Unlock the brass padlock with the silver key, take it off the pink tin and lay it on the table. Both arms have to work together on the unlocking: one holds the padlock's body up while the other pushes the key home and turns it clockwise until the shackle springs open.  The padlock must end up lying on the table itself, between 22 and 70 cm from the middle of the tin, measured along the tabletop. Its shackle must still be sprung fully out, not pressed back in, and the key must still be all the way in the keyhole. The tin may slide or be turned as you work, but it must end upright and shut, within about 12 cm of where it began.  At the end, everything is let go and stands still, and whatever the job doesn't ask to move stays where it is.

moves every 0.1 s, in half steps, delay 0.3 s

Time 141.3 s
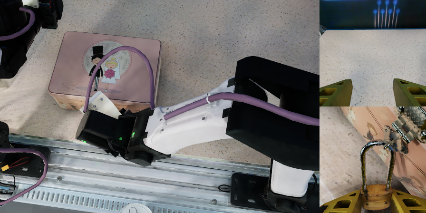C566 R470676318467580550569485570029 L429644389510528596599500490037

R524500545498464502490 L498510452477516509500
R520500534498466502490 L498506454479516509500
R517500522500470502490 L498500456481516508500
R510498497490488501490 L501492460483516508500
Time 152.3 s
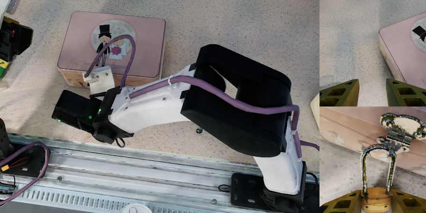C566 R467676331489578562597494525029 L425637356532563571589507454028

R535492475459524495490 L518480465492516503500
R537490475459524493490 L520478465494518503500
R539490473459524491490 L519480463494518503500
R539488473458524489490 L521482461494520503500
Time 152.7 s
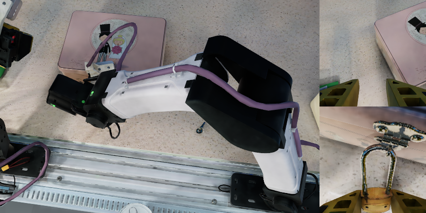C566 R467674330491588547598500517029 L425638353532566567588506452028

R539490471456522487490 L525482460492520503500
R543490470456522486490 L525482460494520503500
R545490470454520486490 L525482458494518501500
R546488468452520488490 L521486459492516503500
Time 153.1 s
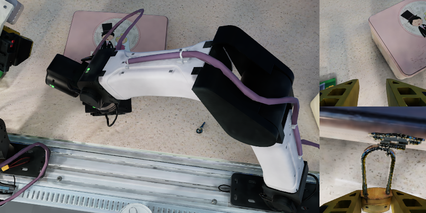C566 R468672329494595531600503508029 L427637349534569564585506448028

R546484468452518490490 L519484459492516503500
R546482466450518490490 L517484460492514503500
R544482466450516490490 L513484460494512503500
R542480464450516488490 L513486460495512505500
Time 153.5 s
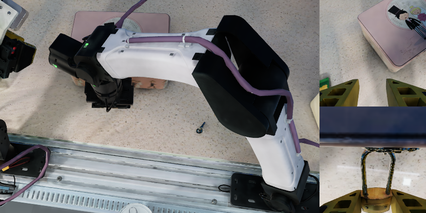C566 R470670328497599515600503500029 L430636345538570560582506442028

R536486463460510489490 L525488444493516505500
R530490464472506487490 L535490429489518505500
R526494464480502488490 L542492418487518506500
R522494467485502490490 L519494443488506504500
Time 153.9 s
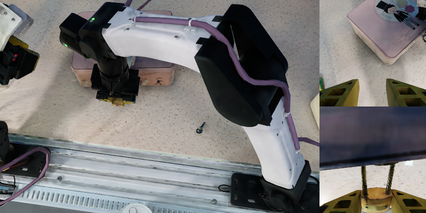C566 R474667328497600494600502491029 L434636339542572555576505435028

R520494471487502492490 L516500450490498503500
R519494473487502492490 L518504453492492503500
R517494476489500491490 L538506439492502503500
R516494480491500493490 L516506466494490503500
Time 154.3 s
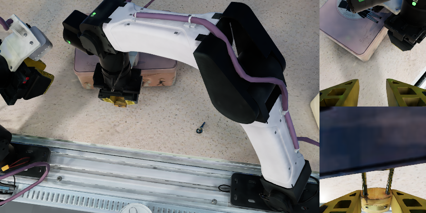C566 R475667327498599489599500489029 L443636328551575542562503421028

R511496489495502495490 L516514482496480502500
R505498495 L526524483498480502500
L546532466498492502500
L536524485500488500500
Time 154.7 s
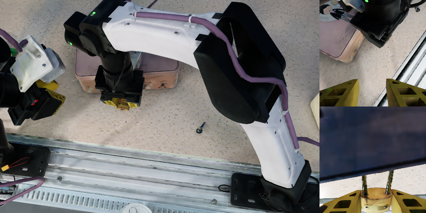C566 R477666325501599484599497489029 L450636317556576534553499415028

L546516494503482492500
L558516493506484487500
L574526476506490487500
L557516489505490489500
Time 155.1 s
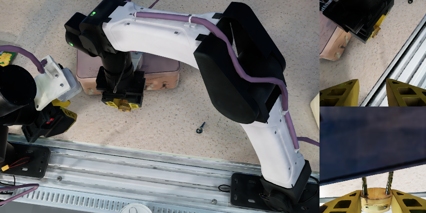C566 R478666324502599483599496489029 L456641310553579532553498415028

L562514494506486483500
L572512495505486479500
L583524487508490481500
L565518492506490485500
